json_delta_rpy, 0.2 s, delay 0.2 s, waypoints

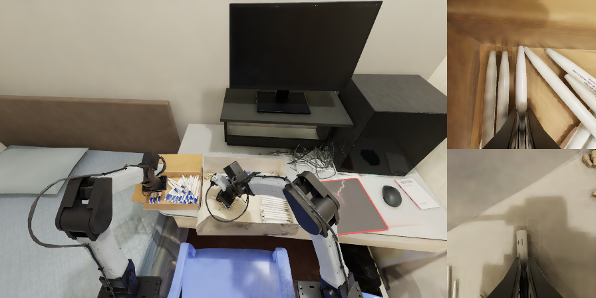R 340 46 15, 12 61 -78, 89 -42 -19, 9. L 389 324 19, 35 4 -94, 10 -100 -1, 9. Camera -105 -14 791, 70 4 -72, 3 -100 -3

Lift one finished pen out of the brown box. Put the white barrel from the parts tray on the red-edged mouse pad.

{"right": {"position": {"x": 0.0, "y": -6.9, "z": 55.5}, "rotation": {"roll": 1.9, "pitch": -2.4, "yaw": 0.0}, "grip": 0.04}, "left": {"position": {"x": -0.7, "y": -3.4, "z": 63.5}, "rotation": {"roll": -0.6, "pitch": -4.3, "yaw": -0.1}, "grip": 0.04}}
